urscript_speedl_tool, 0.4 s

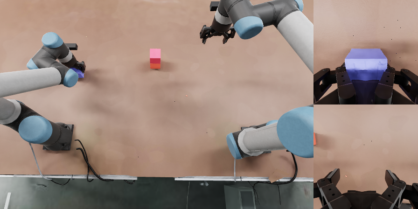R 257 773 564, 0 100 0, 100 0 0, 85. L -475 1011 544, 0 100 0, 100 0 0, 51. Camera 1060, -1 95 32, 100 1 0

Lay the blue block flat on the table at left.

speedl(in_tool([0.000, 0.000, 0.000, 0.00, 0.00, 0.00]), a=5) # right
rq_move(1) # right
speedl(in_tool([-0.001, -0.001, 0.022, 0.00, 0.00, 0.00]), a=5) # left
rq_move(222) # left
